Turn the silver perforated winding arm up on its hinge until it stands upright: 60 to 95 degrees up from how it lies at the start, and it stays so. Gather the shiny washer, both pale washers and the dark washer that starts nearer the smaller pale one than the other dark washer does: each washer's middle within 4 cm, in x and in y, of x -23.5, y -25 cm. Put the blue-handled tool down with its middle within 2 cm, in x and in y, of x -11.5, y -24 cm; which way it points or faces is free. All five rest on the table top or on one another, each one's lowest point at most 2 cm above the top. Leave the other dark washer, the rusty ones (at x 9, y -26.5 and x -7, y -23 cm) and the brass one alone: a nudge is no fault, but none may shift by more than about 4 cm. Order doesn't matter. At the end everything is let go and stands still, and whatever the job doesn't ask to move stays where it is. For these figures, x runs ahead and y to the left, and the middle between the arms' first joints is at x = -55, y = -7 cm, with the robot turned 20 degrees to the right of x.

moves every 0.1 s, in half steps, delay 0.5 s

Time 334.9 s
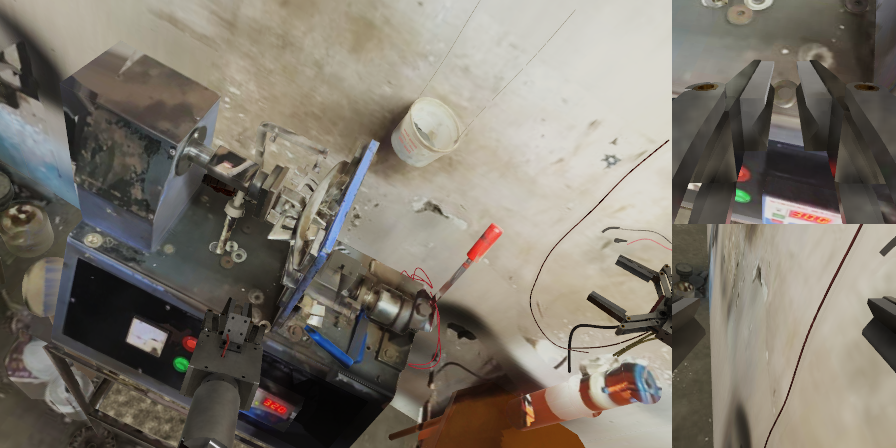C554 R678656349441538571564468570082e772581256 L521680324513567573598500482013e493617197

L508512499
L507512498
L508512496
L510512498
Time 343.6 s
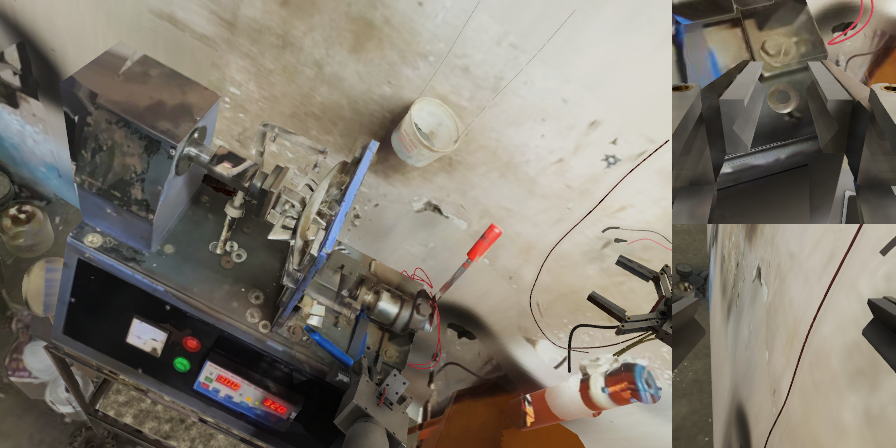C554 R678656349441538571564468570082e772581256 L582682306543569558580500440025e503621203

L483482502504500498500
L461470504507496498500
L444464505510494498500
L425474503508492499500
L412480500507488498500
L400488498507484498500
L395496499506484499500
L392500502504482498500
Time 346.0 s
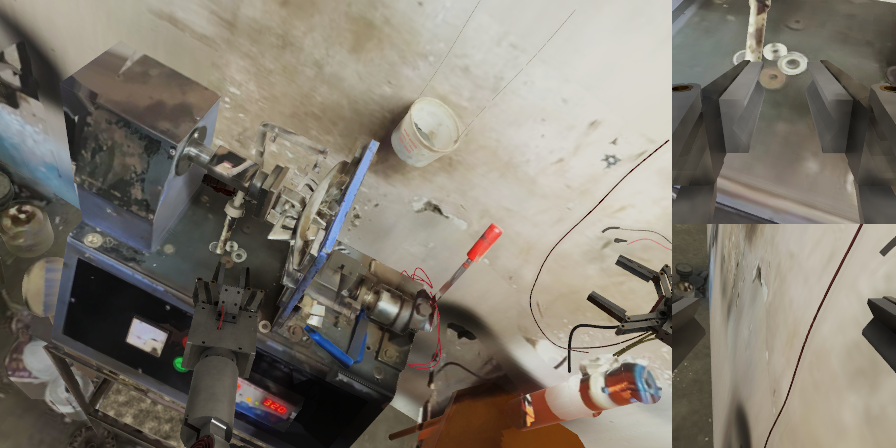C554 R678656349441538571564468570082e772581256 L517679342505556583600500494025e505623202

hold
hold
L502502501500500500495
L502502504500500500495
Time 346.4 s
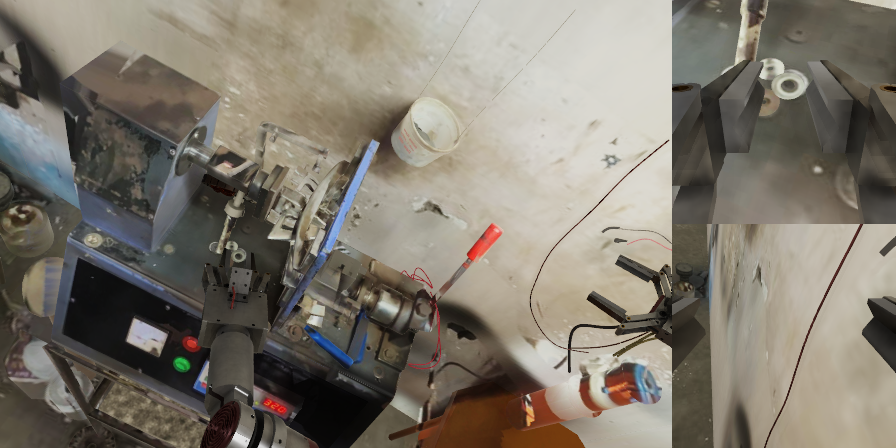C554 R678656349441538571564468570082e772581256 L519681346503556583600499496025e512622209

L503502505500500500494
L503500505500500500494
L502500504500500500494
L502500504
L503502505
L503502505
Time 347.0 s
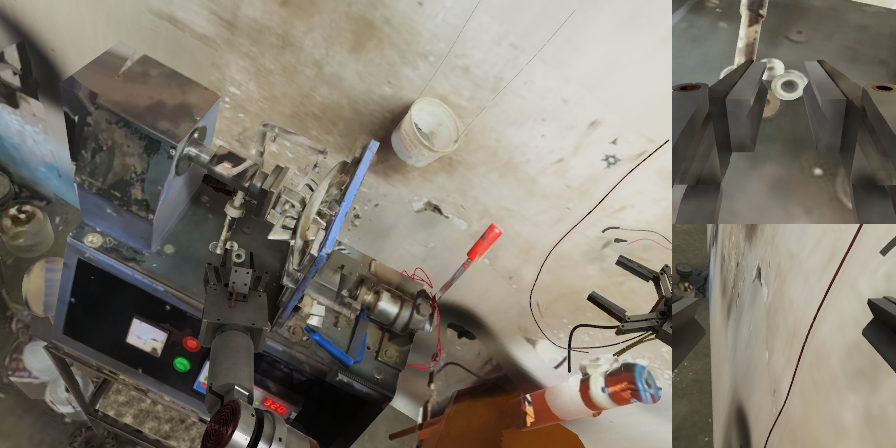C554 R678656349441538571564468570082e772581256 L519681347503556582600499497020e513622209

L502500504
L500500503
L500502503
L502504504
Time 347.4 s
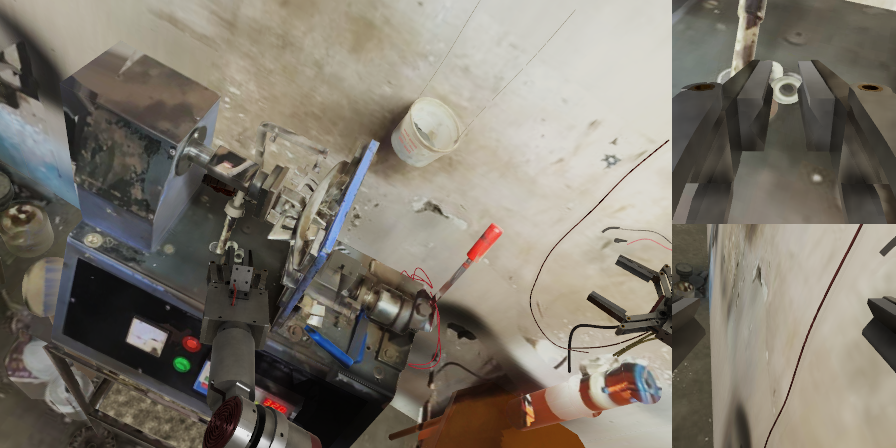C554 R678656349441538571564468570082e772581256 L519681348503557582600499497014e513622210

L503504503
L503504503
L500504503
L500502503
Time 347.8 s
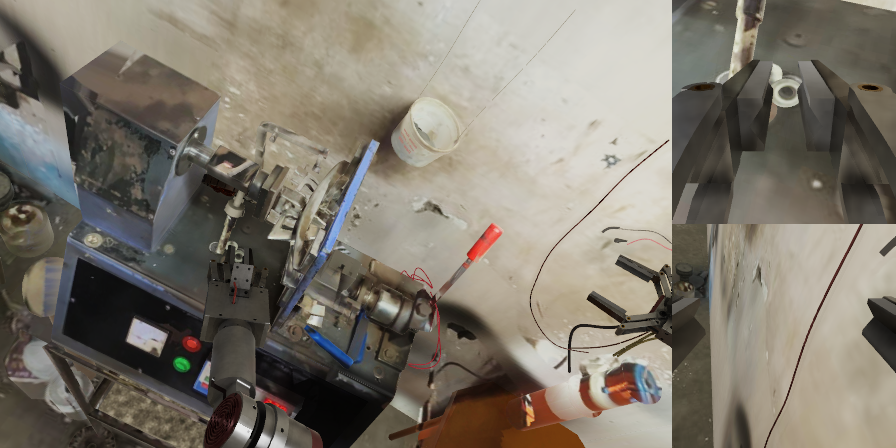C554 R678656349441538571564468570082e772581256 L519682348503557582600499497014e514621211

L502502504
L502504504
L503504503
hold
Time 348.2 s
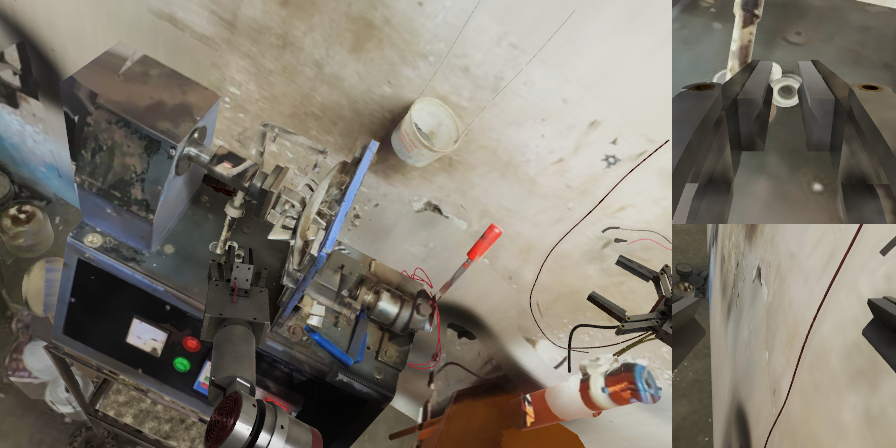C554 R678656349441538571564468570082e772581256 L519683349503557582600499497014e515621212

L500502500
L500504500
L502506501
L502506501
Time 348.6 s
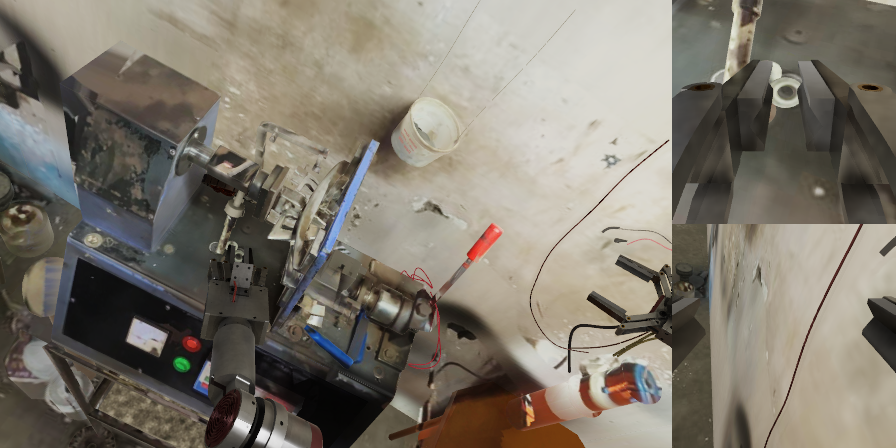C554 R678656349441538571564468570082e772581256 L519683350503556582600499497014e516620213

L502506501
L500506500
L500504500
L500506500
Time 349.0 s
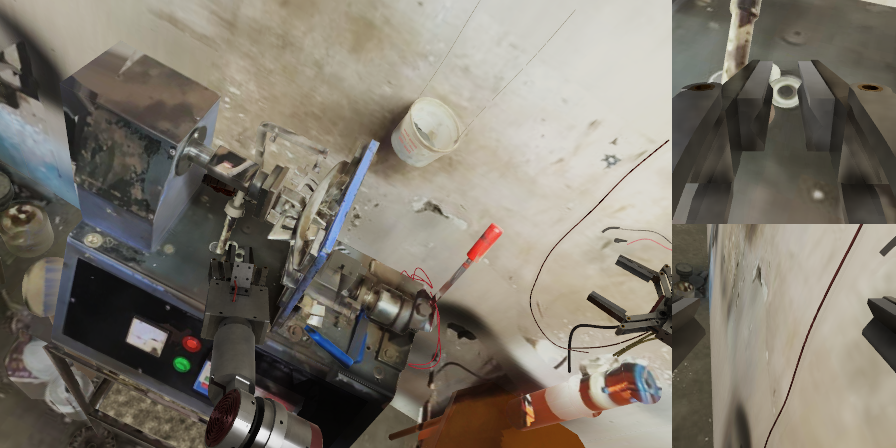C554 R678656349441538571564468570082e772581256 L519683350503556583600499497014e517620213

L500500500
L500500500
hold
hold
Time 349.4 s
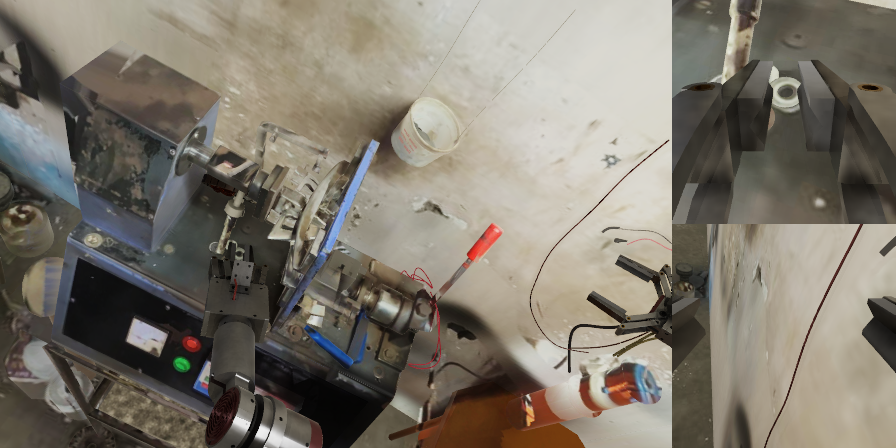C554 R678656349441538571564468570082e772581256 L519683351503556583600499496014e517620214

hold
hold
L498502499500500500495
L498502499500500500495
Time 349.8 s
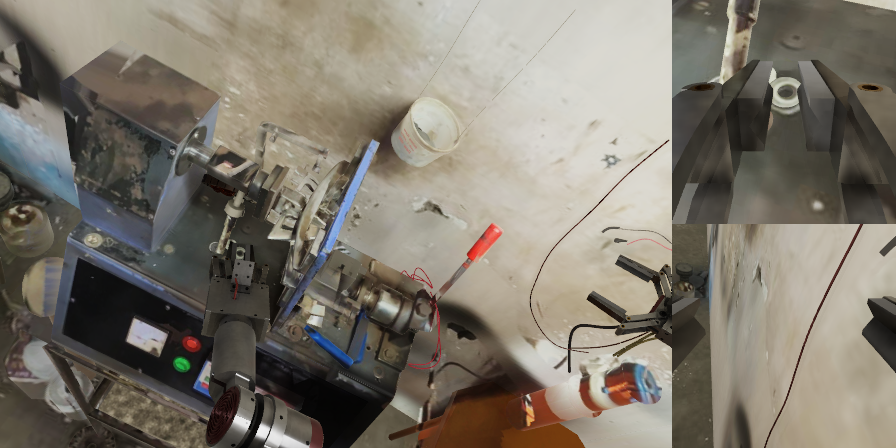C554 R678656349441538571564468570082e772581256 L519683351504556583600499496014e518620214

L501502498500500500495
L501502498500500500495
L501504498500500500495
L498504499500500500495
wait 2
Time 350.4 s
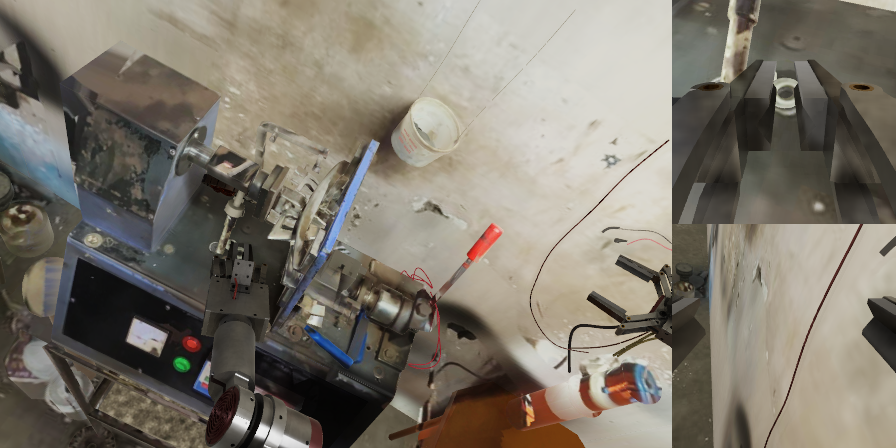C554 R678656349441538571564468570082e772581256 L519683351504555583600499496009e518620214

L501502498499500502507
hold
L498504499
hold
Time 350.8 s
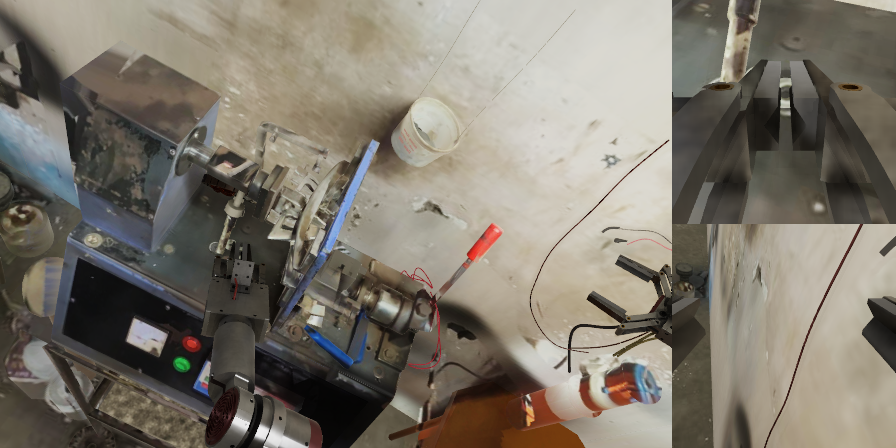C554 R678656349441538571564468570082e772581256 L520683351504555583600499496005e518620214

hold
hold
hold
hold
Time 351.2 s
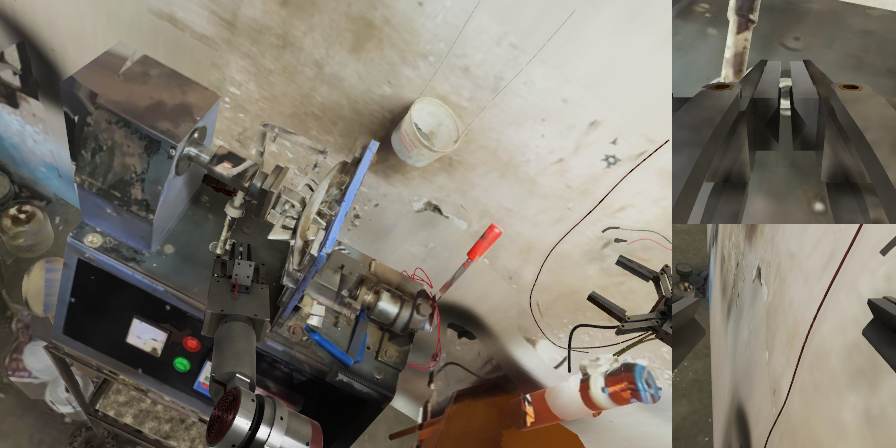C554 R678656349441538571564468570082e772581256 L519683351503555583600500496005e518620214

L499496492503504500500
L501488486506508499500
L497480466509514502500
L498472452512520505500
L495472428509520502500
L499470411506520502500
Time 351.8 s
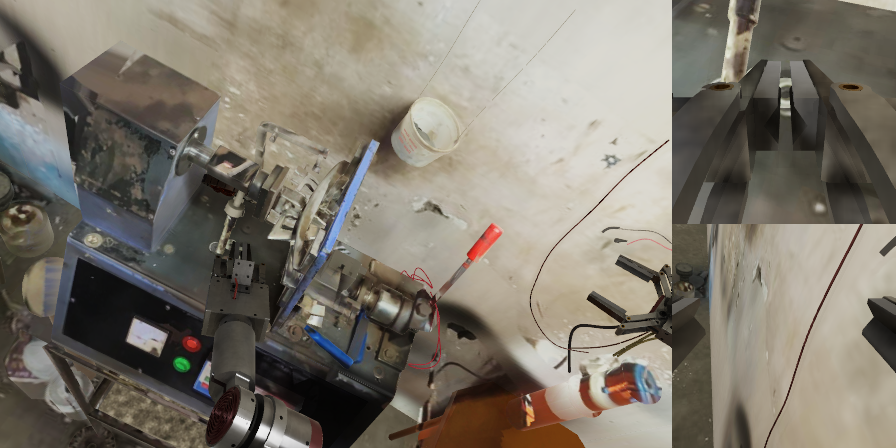C554 R678656349441538571564468570082e772581256 L520683351505555584600500494005e515621212

L501478402502518504500
L510482397499518502500
L528490404496520502500
L540494411495520503500
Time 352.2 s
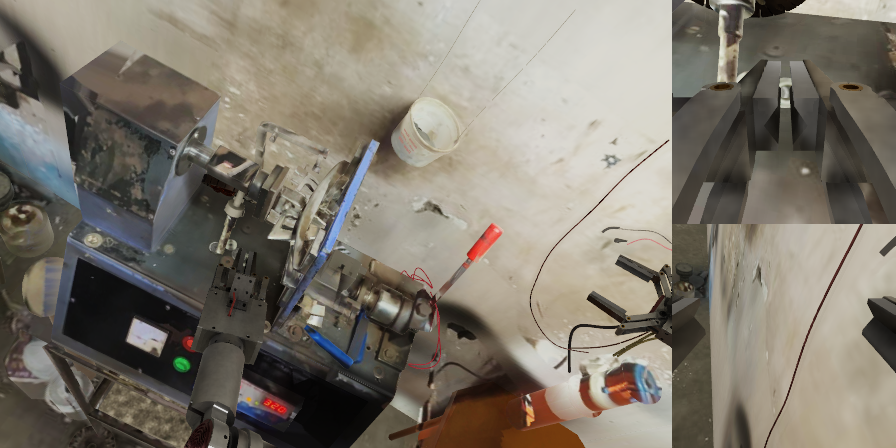C554 R678656349441538571564468570082e772581256 L523676342516548586598502481005e503622201

L557498425493518505500
L571500439492520504500
L588504459493520502500
L596500475494518501500
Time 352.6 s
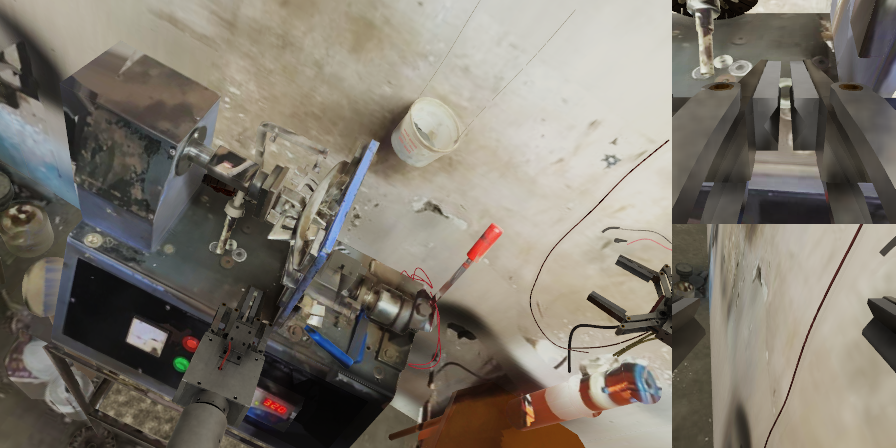C554 R678656349441538571564468570082e772581256 L528671321528548583594504466005e489620186

L606504484494518501500
L609504491494516501500
L605508499496514499500
L599514499496514499500
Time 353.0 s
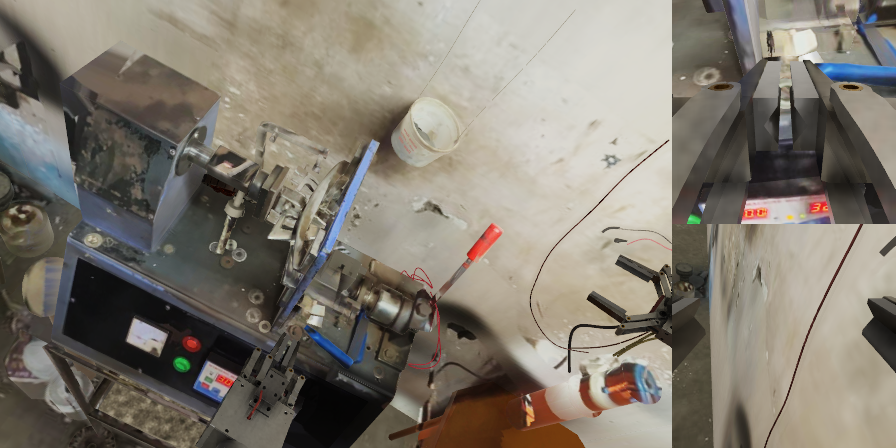C554 R678656349441538571564468570082e772581256 L543673307539554575588504452005e485617182

L588524500494510501500
L573530503494506501500e547526531
L552530499
L535524498496502499500
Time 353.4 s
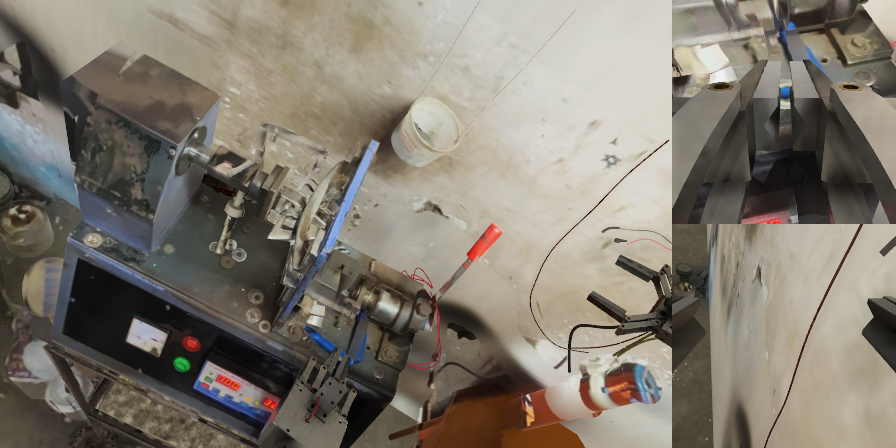C554 R678656349441538571564468570082e772581256 L565673306547556568582502442005e490619189

L517514498496500502521
L506502499499500502521
L503500500500500500514
hold
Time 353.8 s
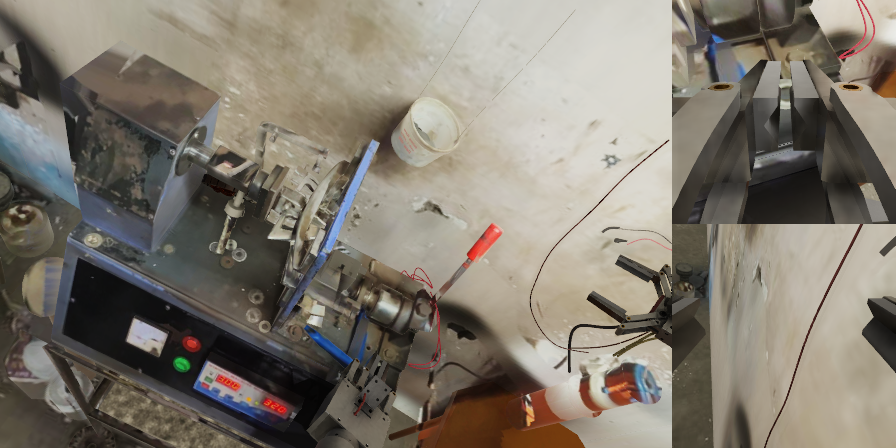C554 R678656349441538571564468570082e772581256 L580679306550559563578500438005e498622196

hold
hold
hold
L490490502
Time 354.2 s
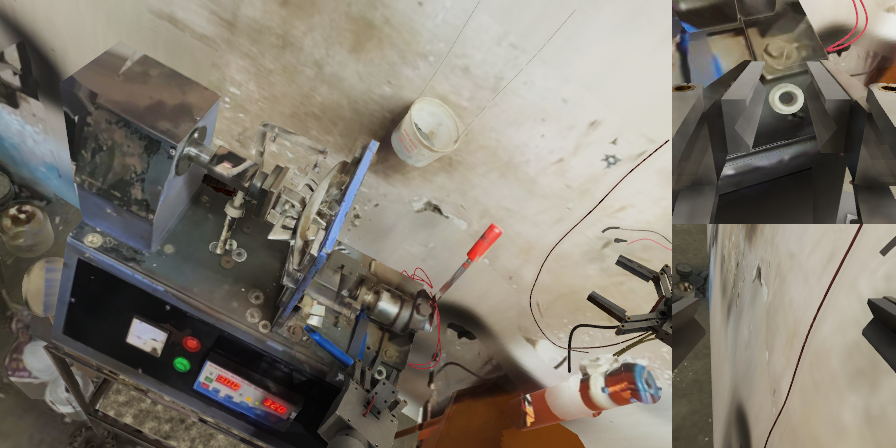C554 R678656349441538571564468570082e772581256 L581681306550560562579499438025e500623197

L482480506503498500500
L464472509504494501496
L451470509503492503500
L434476510500488503494
L424482510499484502494
L416490508497482503494
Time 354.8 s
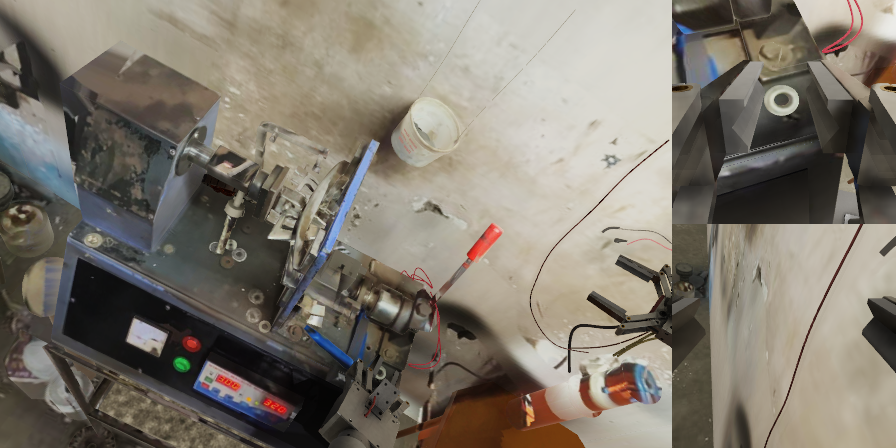C554 R678656349441538571564468570082e772581256 L580679306550560563579499438025e499623197

L411496504497482503494
L410500506496480502494
L407504506495478503495
L408506507495480503495
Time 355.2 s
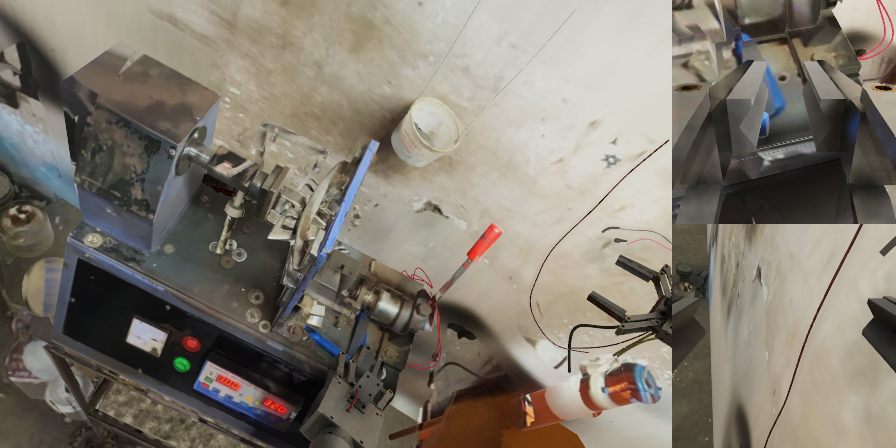C554 R678656349441538571564468570082e772581256 L568674308543560567584501445018e495621194

L411508507496480502495
L420512509497480500495
L429514511496480499500
L448520519494484501500
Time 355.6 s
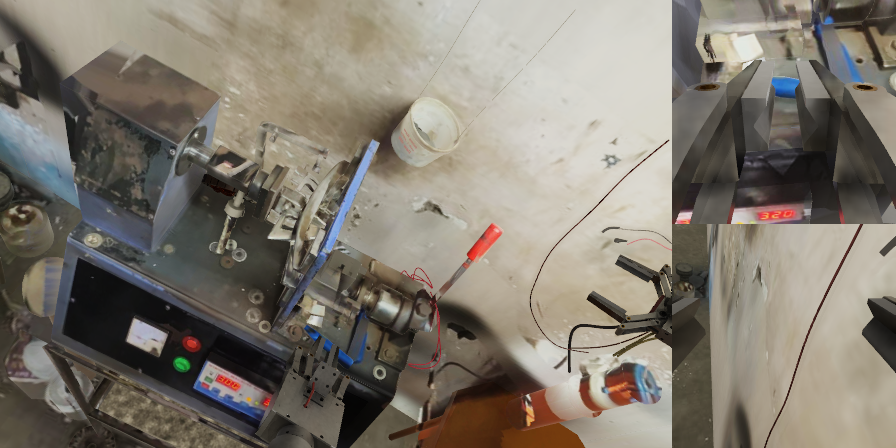C554 R678656349441538571564468570082e772581256 L549673310532563571591501458010e491620189

L463522526496488502500
L482518522499492502500
L493514518500494500500e518512512
L500508510
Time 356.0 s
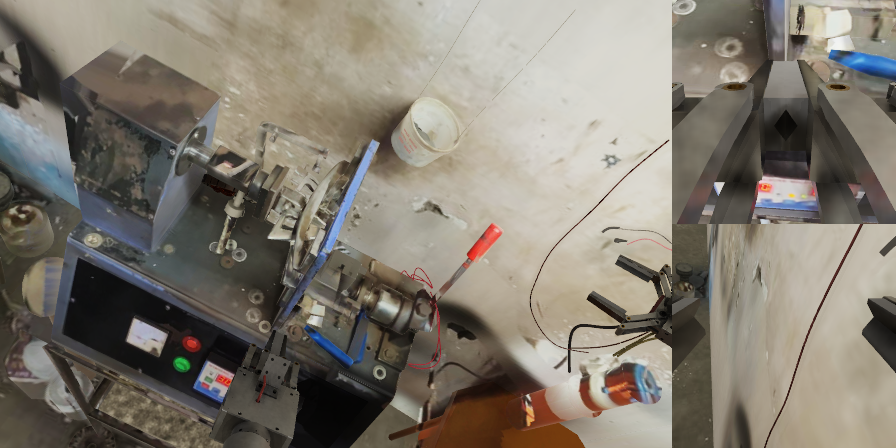C554 R678656349441538571564468570082e772581256 L532675312521565573596500472000e489619187

L503502503
hold
hold
L502502501
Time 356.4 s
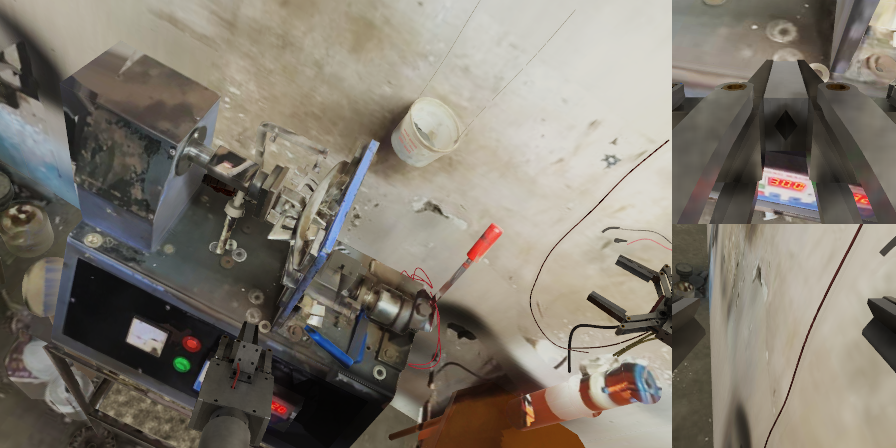C554 R678656349441538571564468570082e772581256 L525679316515567573598500480000e491620189

L503502503
L503502503
L503502503
L503502503
L505500504
L505500504
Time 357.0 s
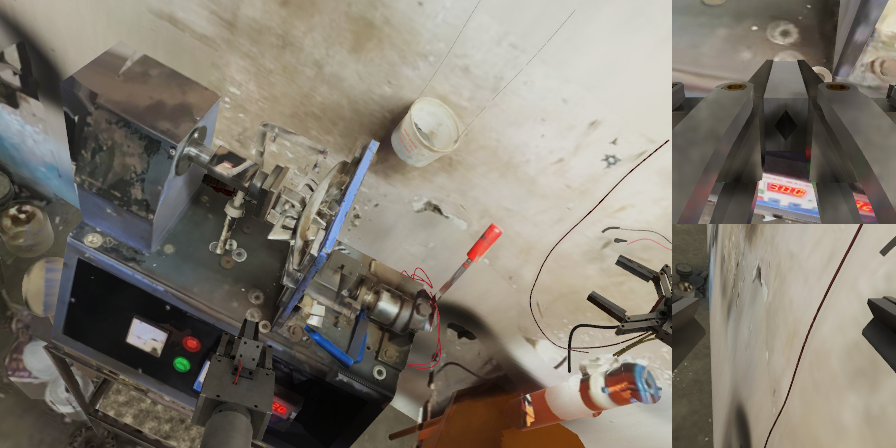C554 R678656349441538571564468570082e772581256 L526680317515567573598500480000e492621190

L503500503
L503502503
L503502503
L505500504
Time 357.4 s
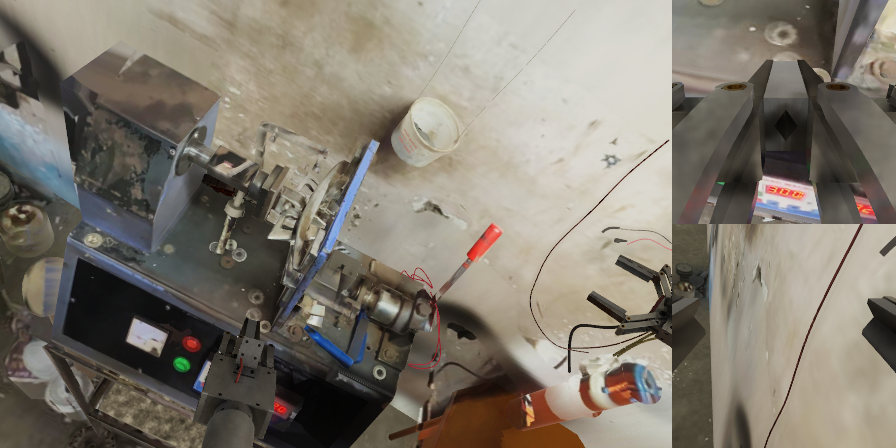C554 R678656349441538571564468570082e772581256 L526680317515567573598500480000e493621191

L505502504
L505502504
L503502503
L502500504
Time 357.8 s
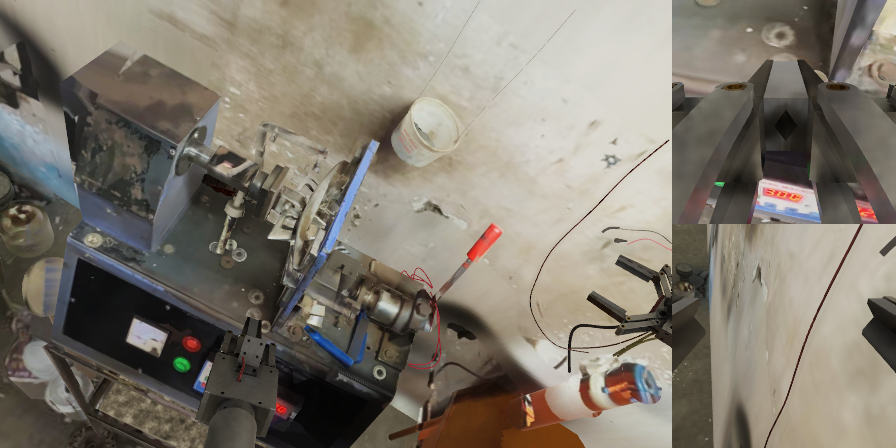C554 R678656349441538571564468570082e772581256 L527680318515567573598500481000e494621192

L502500504
L505500504
L505502504
L503502503
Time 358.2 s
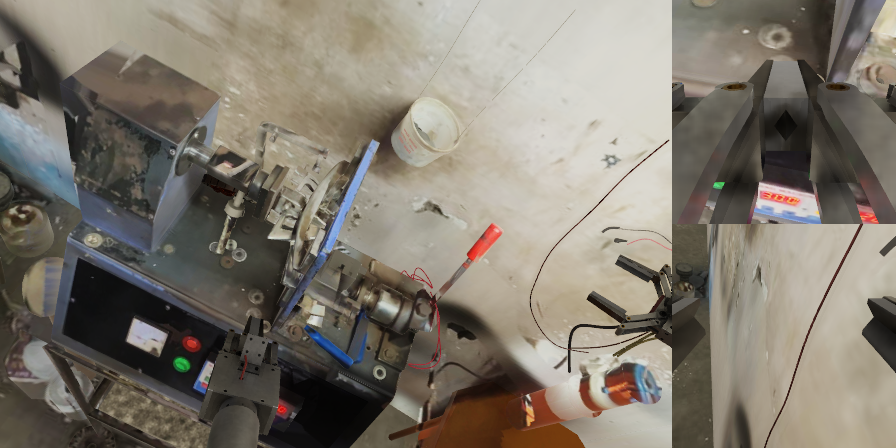C554 R678656349441538571564468570082e772581256 L528681318515567573598500481000e494622192

L502502501
L500502503
L500504503
L502504501
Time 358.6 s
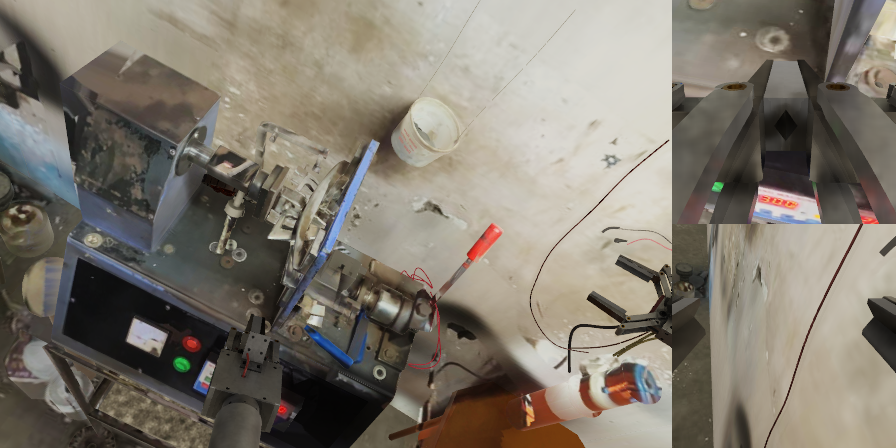C554 R678656349441538571564468570082e772581256 L528681319515567573598500481000e495622193

L502504501
L500504503
L500504503
L502504501
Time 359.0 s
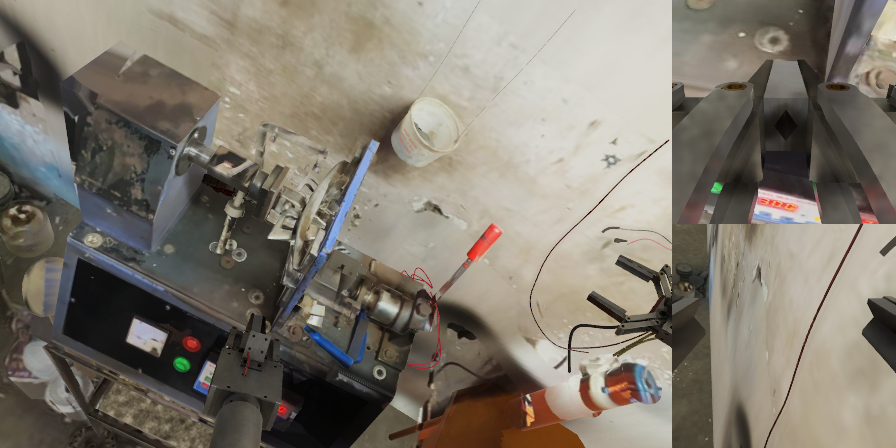C554 R678656349441538571564468570082e772581256 L528682320515566573598500481000e495622193

L502506501
L500506500
L500504500
L500504500
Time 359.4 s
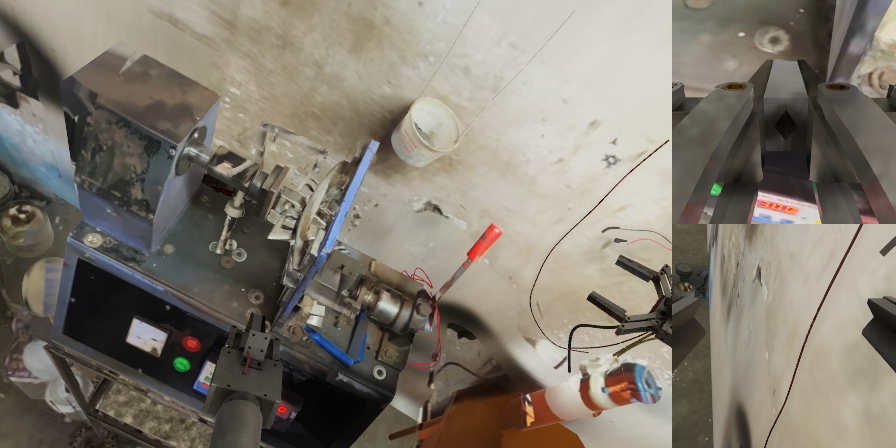C554 R678656349441538571564468570082e772581256 L528682320514566573598500481000e496622194

L500506500
L501506498
L500506500
L500506500
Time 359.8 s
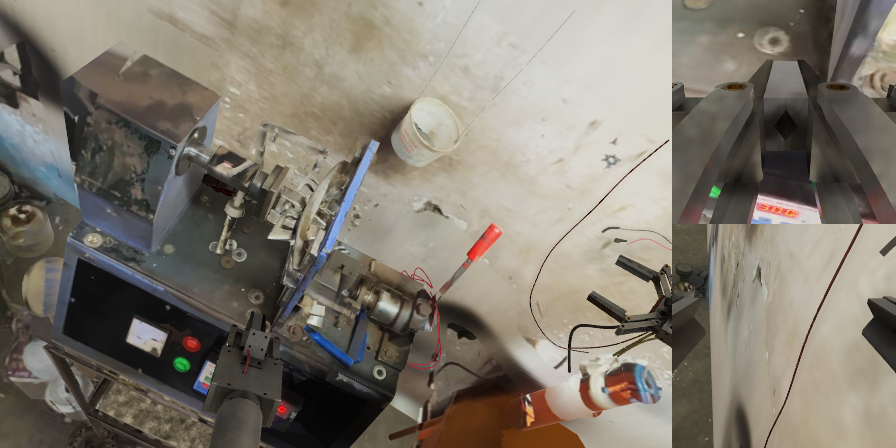C554 R678656349441538571564468570082e772581256 L528683321515566574598500481000e496622194

L500506500
L501506498
L500500500
hold
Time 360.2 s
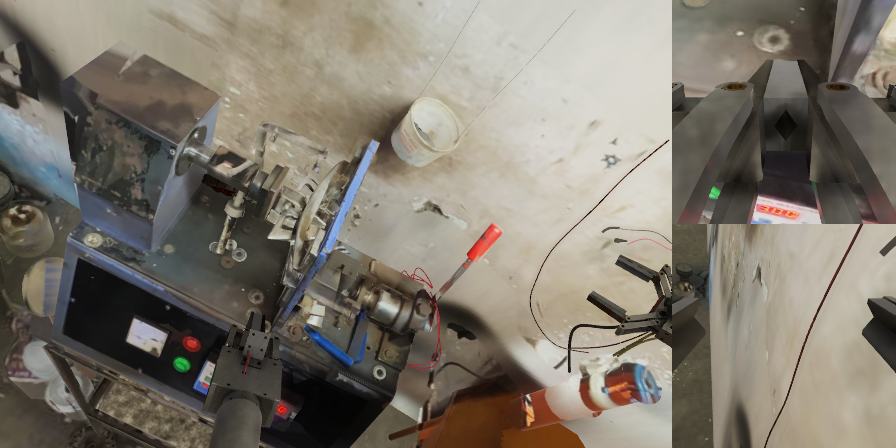C554 R678656349441538571564468570082e772581256 L529683321515566574598500481000e496623194

hold
hold
hold
L495502503
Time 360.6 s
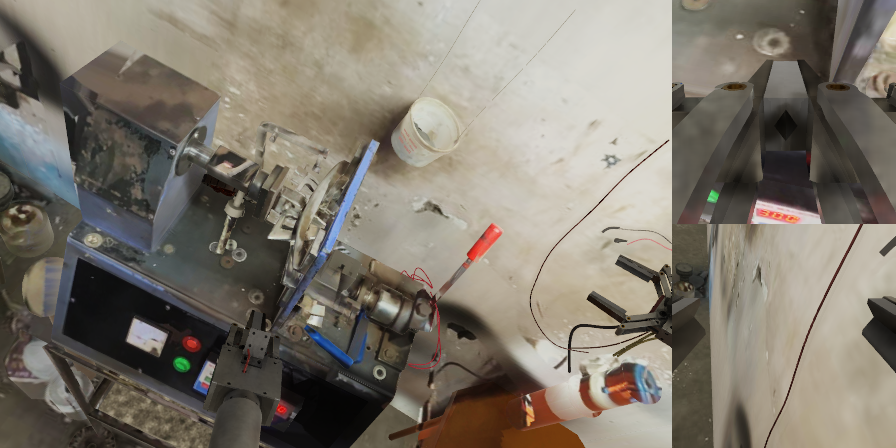C554 R678656349441538571564468570082e772581256 L529683322515565574598500481000e497623194

L490502510
L482502516
L475502521
L476500516
L483500512
L491490505
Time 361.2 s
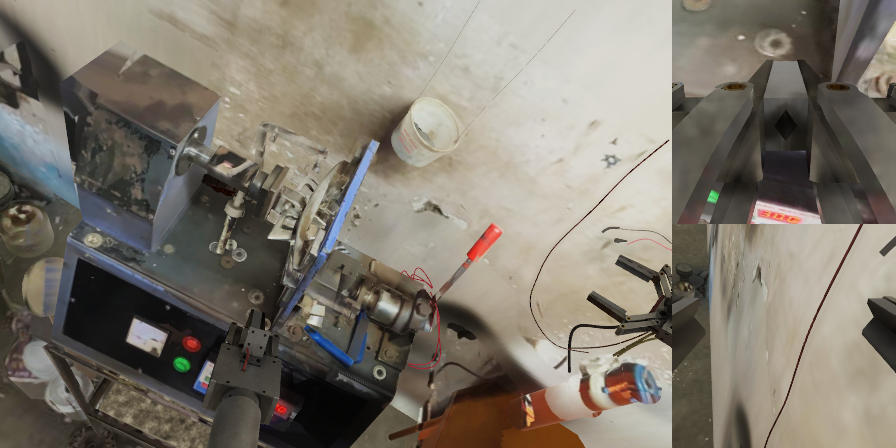C554 R678656349441538571564468570082e772581256 L528683323515565574598500480000e496622195

L497480500
L498480499503502500508
L500484497503506500508
L504486493501508498518
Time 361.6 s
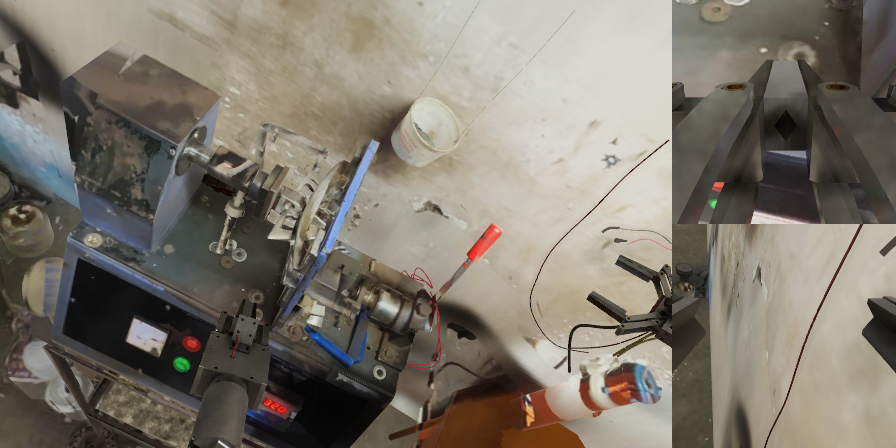C554 R678656349441538571564468570082e772581256 L524683326515565574598500480000e496619197

L504482493501508498514
L509490495503510500516
L513496497503510500509
L511502499501506498505
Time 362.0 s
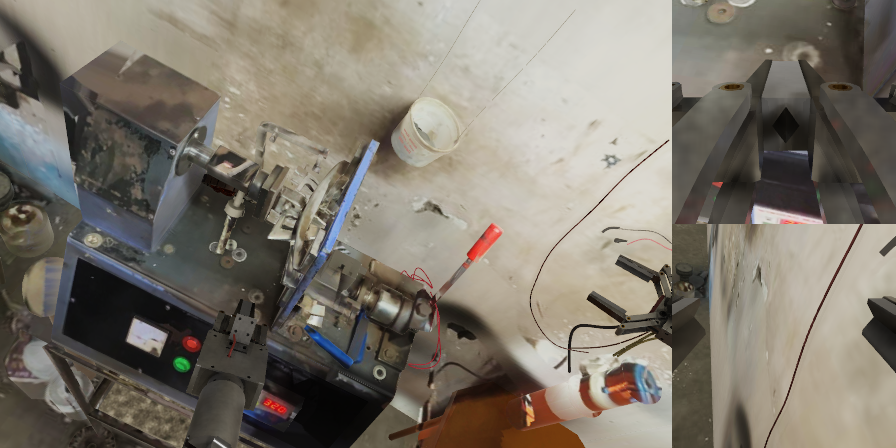C554 R678656349441538571564468570082e772581256 L524682325517566573598500478004e494618197

L507506504501504498500
L504506501
L502500501
hold
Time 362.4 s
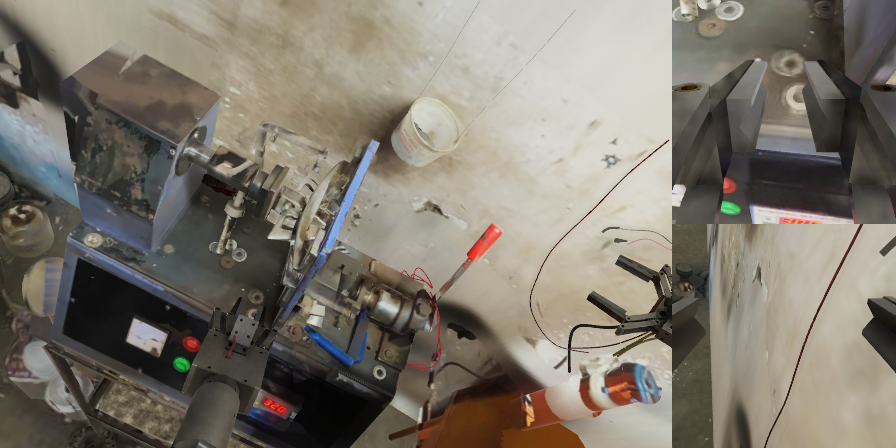C554 R678656349441538571564468570082e772581256 L526679324522564573596500470025e492616196

hold
L501500498500500500495
L504502498500500500495
L503502497500500500494
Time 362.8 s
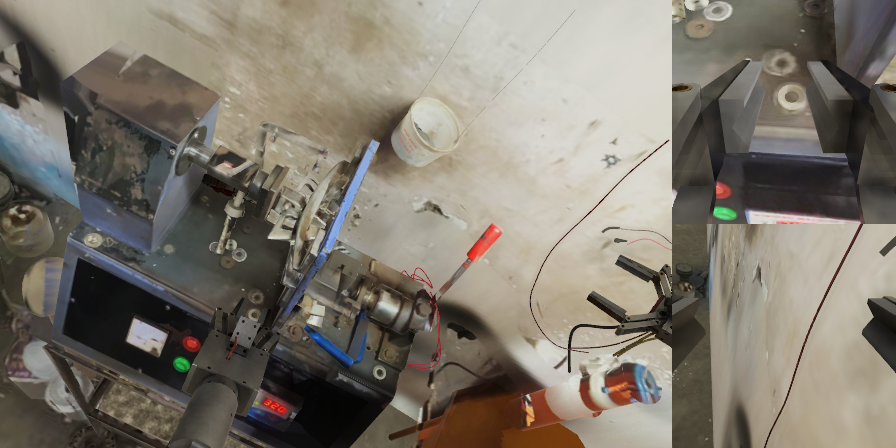C554 R678656349441538571564468570082e772581256 L527680324524564573595500469025e492615196

L503502497500500500494
L503504497500500500494
L503504500500500500494
L502504501500500500495
L503504503
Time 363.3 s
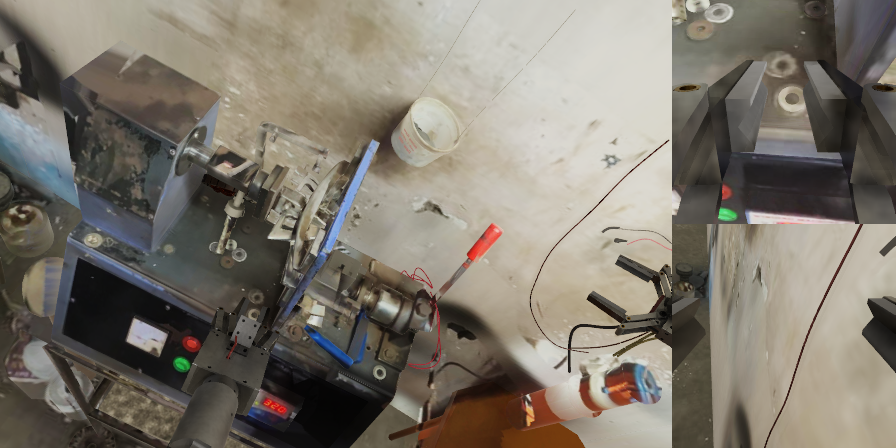C554 R678656349441538571564468570082e772581256 L527680324524564573595500469020e492615196

L502504501
L502504501
L500506503
L500504503
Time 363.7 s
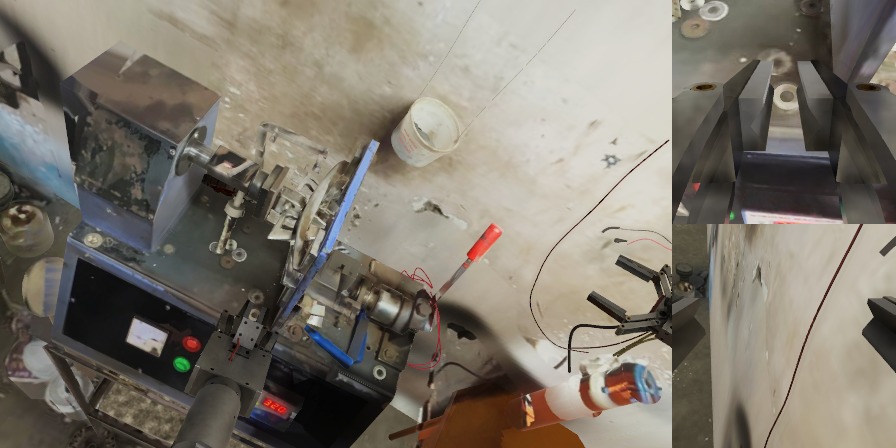C554 R678656349441538571564468570082e772581256 L528680324524564573595500469012e492616196

L503504503
L503504503
L502504501
hold
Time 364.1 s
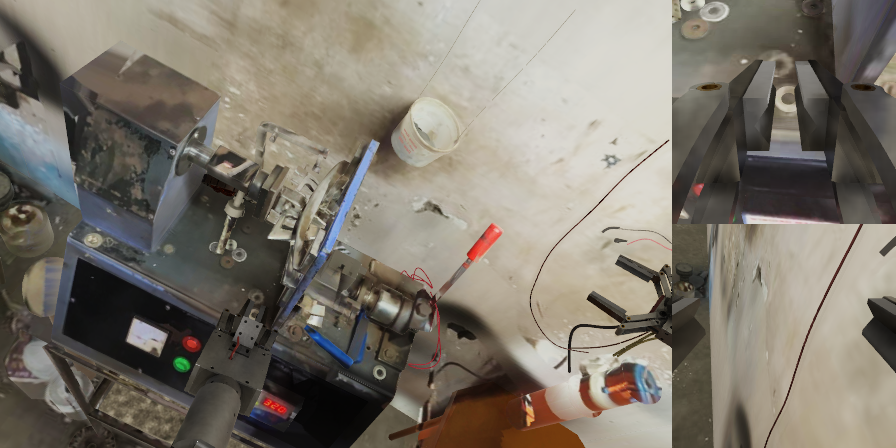C554 R678656349441538571564468570082e772581256 L528681325524564573595500469011e493616197

L502504501
L502504501
L500504500
L500506500
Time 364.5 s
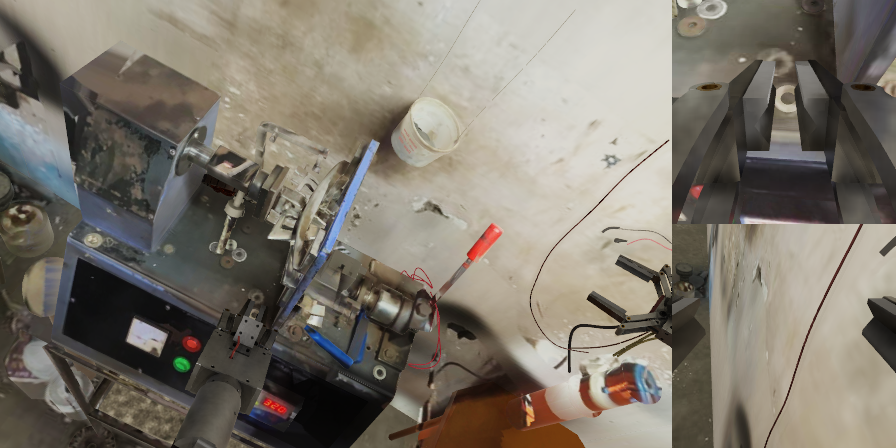C554 R678656349441538571564468570082e772581256 L528682325524564573595500469011e493616197

L502506501
L503504500
L501504498
L500506500
